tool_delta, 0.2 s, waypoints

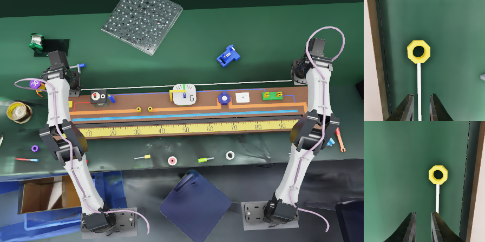R 487 1021 492, 17 94 30, 4 29 -96, 13. L -461 1041 442, -18 96 23, -4 -24 97, 13. Camera 1084, 0 96 27, 100 0 0

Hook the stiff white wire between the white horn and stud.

R495509516496504499499 L503503502498505499499
